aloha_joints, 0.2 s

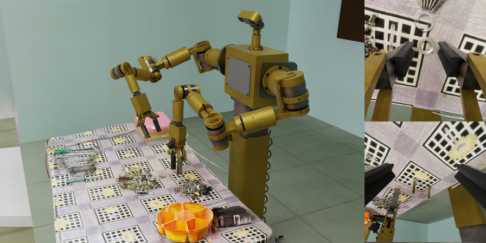R joints -23 71 54 -51 69 110 89, 432 -140 101, -28 34 -90, -77 -63 0, 89. L joints 16 92 -15 -72 -68 100 -101, 395 106 20, 3 0 -100, 25 -97 1, 39. Camera 932 1680 867, -32 -88 -34, -94 34 0
[0.288, 1.613, -0.258, -1.265, -1.179, 1.754, -1.754, 0.43, -0.397, 1.243, 0.940, -0.888, 1.196, 1.920, 1.550, 0.98]

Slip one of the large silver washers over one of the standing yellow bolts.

[0.292, 1.610, -0.253, -1.270, -1.171, 1.750, -1.756, 0.42, -0.397, 1.243, 0.940, -0.888, 1.196, 1.920, 1.550, 1.00]
